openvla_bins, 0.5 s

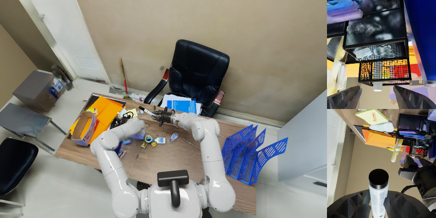R -82 36 1274, -90 -14 41, -32 86 -40, 17. L -347 98 1342, -70 -3 72, -50 73 -46, 37. Camera 1284, -2 -54 -84

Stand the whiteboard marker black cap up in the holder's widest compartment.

128 128 128 128 128 128 0 152 98 71 126 173 119 123
